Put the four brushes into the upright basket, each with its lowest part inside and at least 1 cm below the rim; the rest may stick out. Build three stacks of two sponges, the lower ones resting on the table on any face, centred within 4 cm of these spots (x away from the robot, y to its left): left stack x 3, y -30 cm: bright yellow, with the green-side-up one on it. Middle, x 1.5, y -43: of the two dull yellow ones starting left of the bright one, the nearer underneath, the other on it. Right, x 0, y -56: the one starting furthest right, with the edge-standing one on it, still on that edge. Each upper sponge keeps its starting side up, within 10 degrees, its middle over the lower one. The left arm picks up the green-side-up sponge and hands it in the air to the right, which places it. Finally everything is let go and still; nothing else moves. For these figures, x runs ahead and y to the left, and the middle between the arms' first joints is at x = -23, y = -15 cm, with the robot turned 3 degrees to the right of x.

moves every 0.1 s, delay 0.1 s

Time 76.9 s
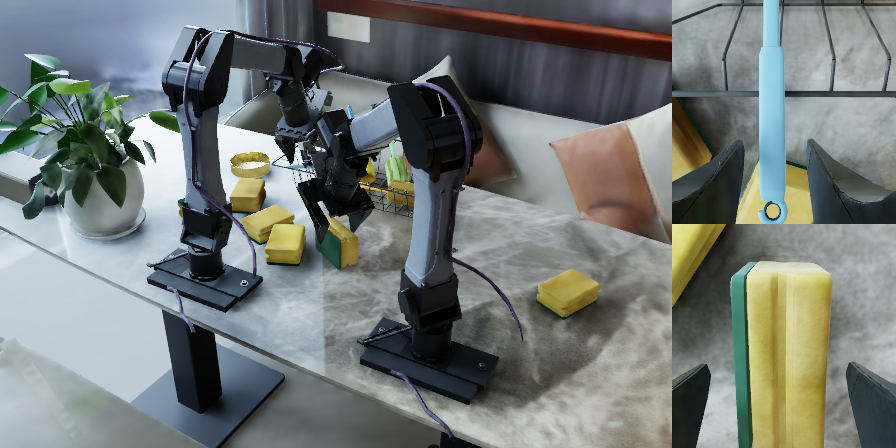C531 R498677532476587543586498551073 L476661583517593532589500454033

R503511498498501497500
R503508499
R504506500
R504506500
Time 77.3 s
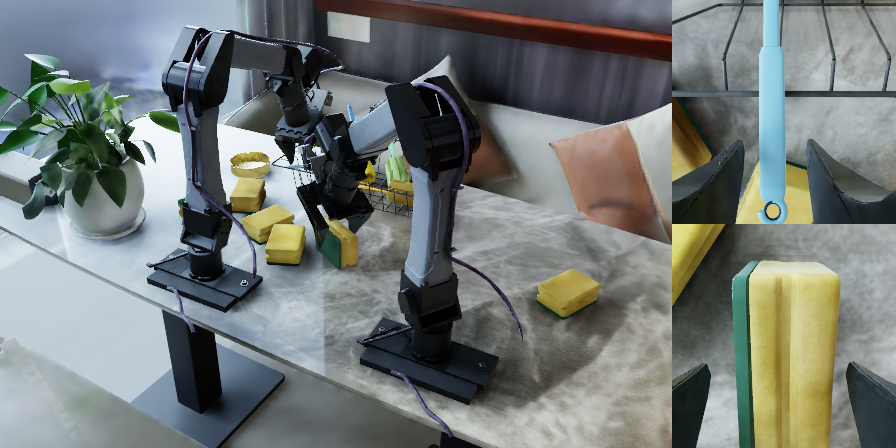C531 R498678531476588542586499551073 L476661583517593532589500454033

R504506500499501498460
R504506500499501498460
R504505499499501498468
R504504499499501498488
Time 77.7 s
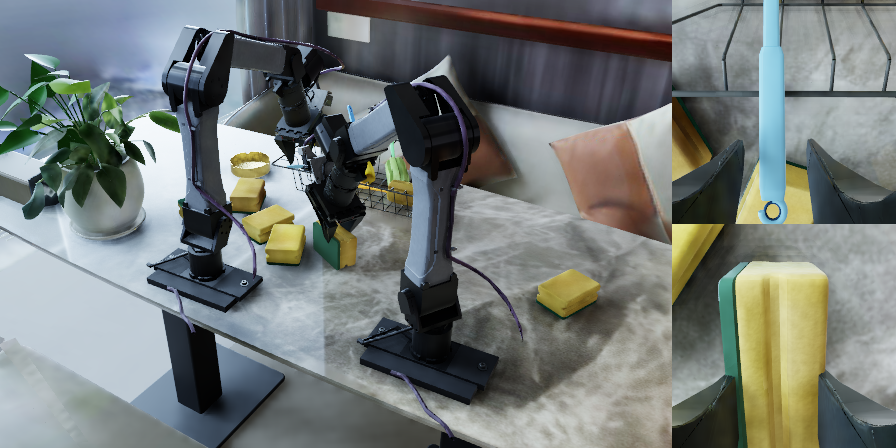C531 R498679531477588541586499551034 L476661583517593532589500454033

R503503499500501499490
R503502500500501499490
R503502500500501499490
R503501500
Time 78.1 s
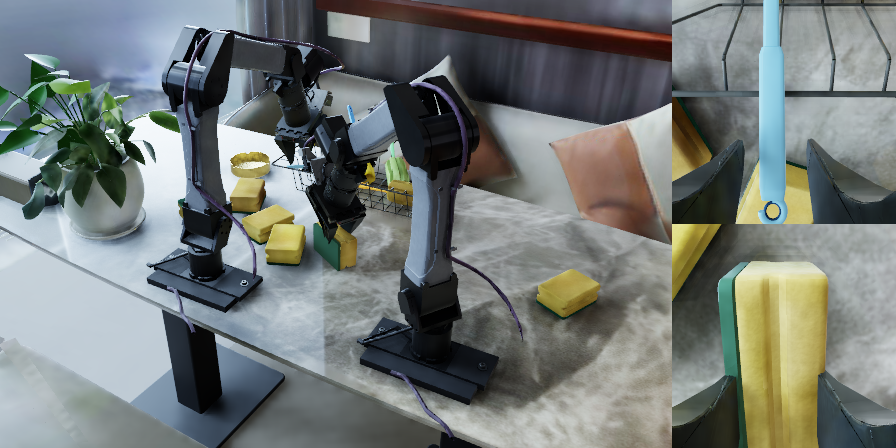C531 R498680531477588541586499551034 L476661583517593532589500454033

R502501500
R502501500
R502501500
R501489500
R501478499
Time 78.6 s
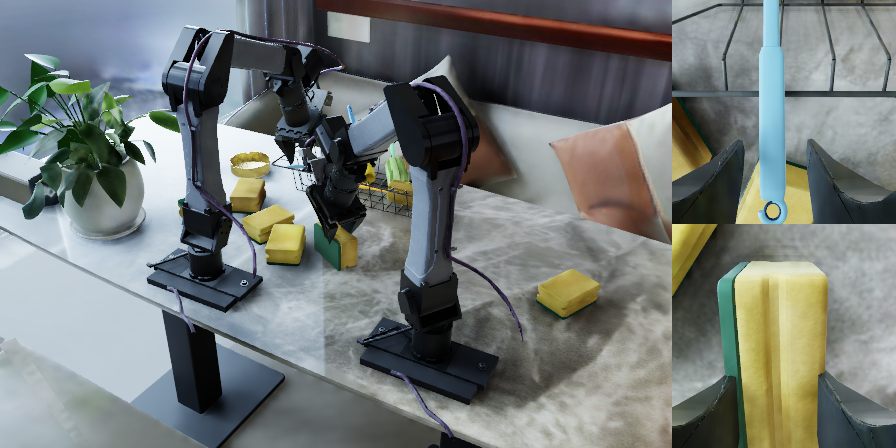C531 R498680531478588542586498550034 L476661583517593532589500454033

R501461500 L500490500
R500447504503501502490 L499480500501499500500
R504438507506504504490 L499470496502497499500
R508432509509507506490 L498465491504496498500
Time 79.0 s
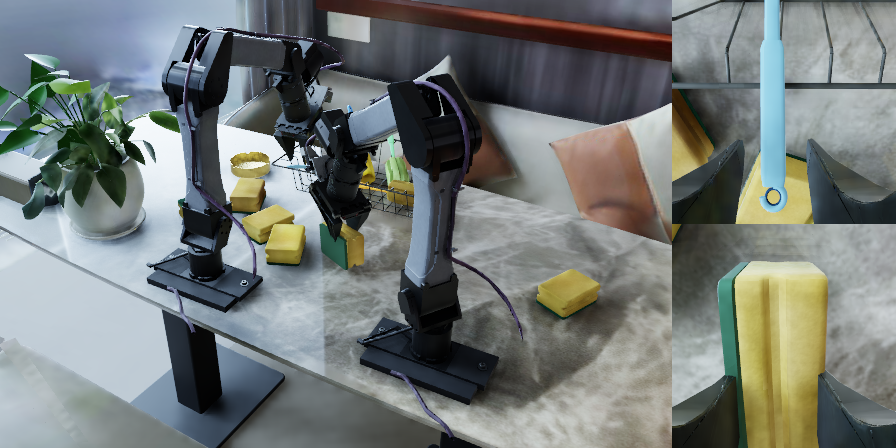C531 R502673526484593534587497550034 L475657583516594532589500454033

R518441506510510506490 L495471480506493497500
R527452503509513505490 L493477472507491497500
R533464499507516504490 L488491463506490498500
R535470497507518504490 L485506458503488499500
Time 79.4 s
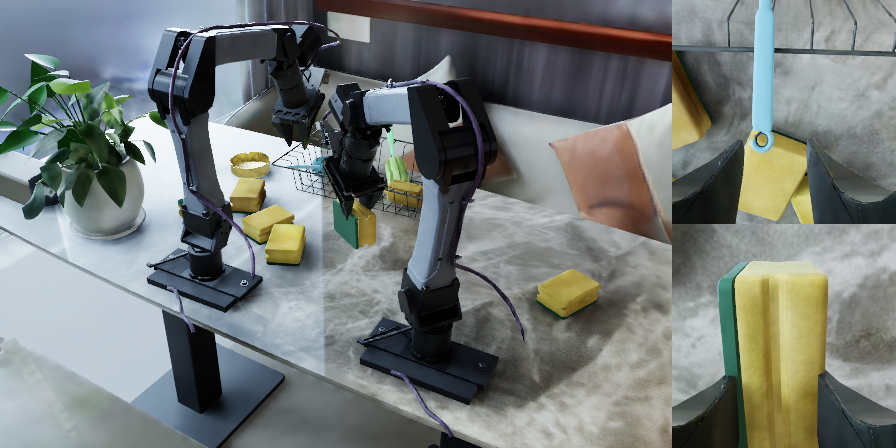C531 R511661525487591539592496538034 L475647575519589541591500458033

R536476494506519504490 L485514458502487500540
R538483489504520503490 L486514460503487499540
R539488487503520502490 L487515461505486499536
R539490487503520502490 L488515462505486499514
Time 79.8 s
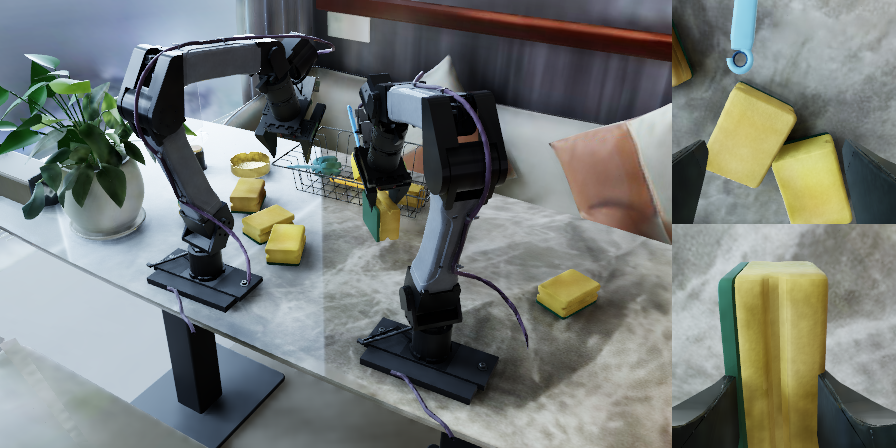C531 R524657522496590543598496517034 L472649561517587546594500465079

R539490486504520502490 L489517464505485500508
R539490486504519502490 L488519464505484501500
R538491486504519502490 L488521465505483501500
R538491487504519501490 L489520467506482500500
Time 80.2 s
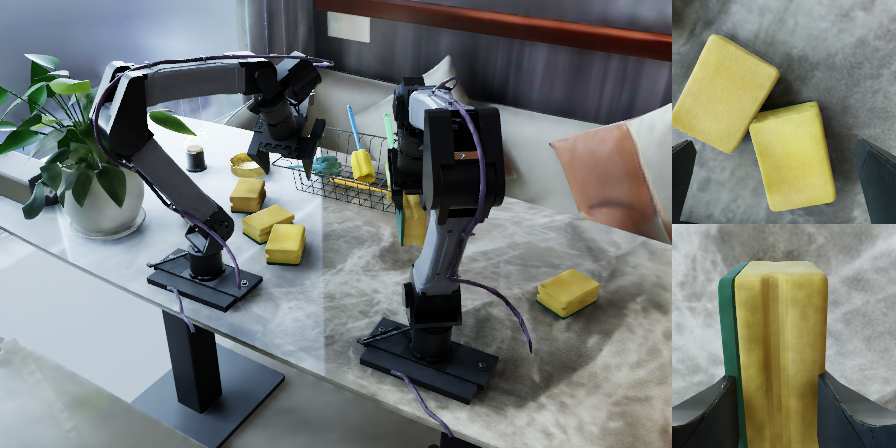C531 R538657516506590544600496494034 L472652546515584552596501471086

R538492486503518501490 L490521471508481499500
R538492486503518501490 L491522473509480499500
R538492486503518501490 L492523478508481498500
R537492486504517501490 L495524483508482497500
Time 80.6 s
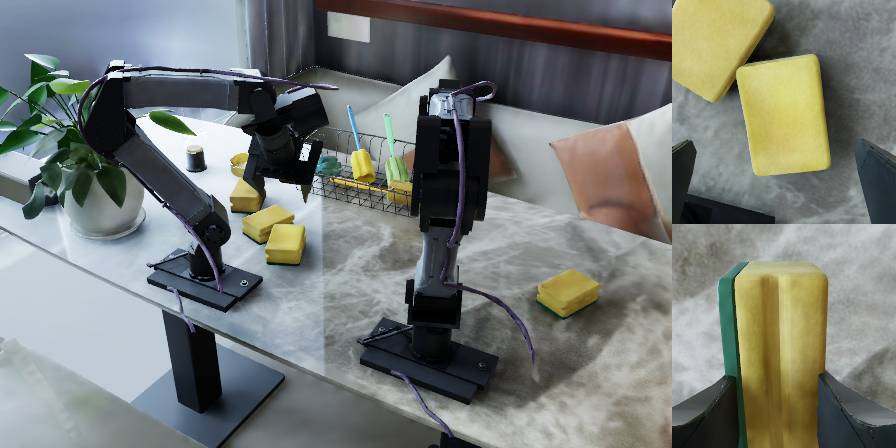C531 R552657511516590541595496470034 L471657533509582557598504479086

R537492486504516500490 L495525490507484497500
R536492486503515500490 L494525493506487498500
R536492487503515500490 L492523498505490499500
R536492488504515500490 L492521500504493500500
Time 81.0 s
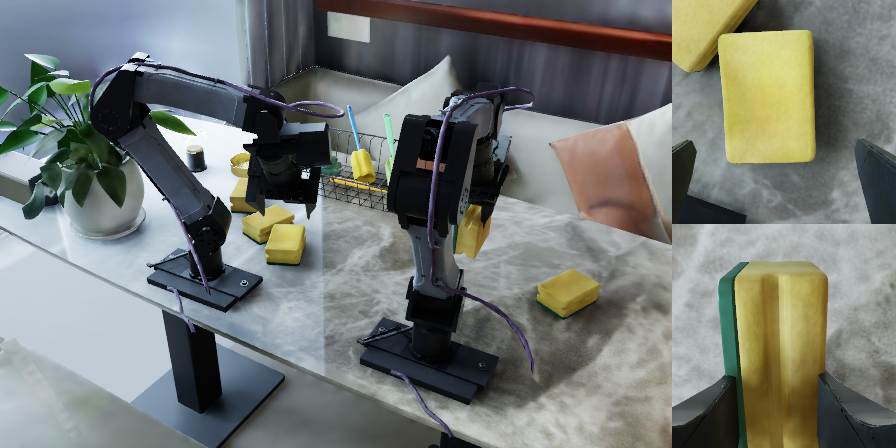C531 R566657505526590536586495449034 L472664528507579561599501488086

R537492489504515500490 L491519502504495502500
R538492491504515500490 L493518503503496502500
R539490494504515500490 L493514504503497503500
R540488496505515499490 L492510504503498503500
